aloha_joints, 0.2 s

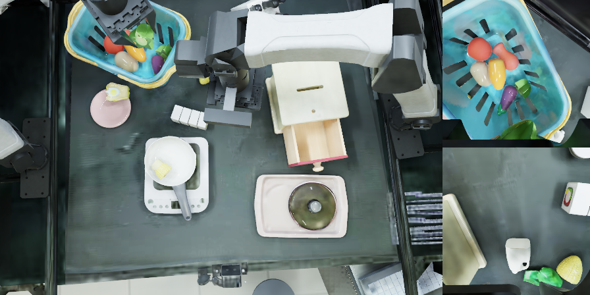R joints -15 131 117 -83 0 -88, 132 -65 80, -2 -12 -99, 25 96 -13, 65. L joints 39 108 104 -78 -6 -84, 200 135 175, 17 -5 -98, 48 -86 13, 44. Camera -114 4 721, 13 -1 -99, -11 -99 -1
[0.677, 1.886, 1.814, -1.357, -0.109, -1.464, 0.60, -0.269, 2.290, 2.039, -1.444, 0.006, -1.532, 0.87]

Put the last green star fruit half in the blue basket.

[0.687, 1.905, 1.633, -1.164, -0.106, -1.465, 0.00, -0.269, 2.291, 1.879, -1.273, 0.006, -1.532, 0.87]
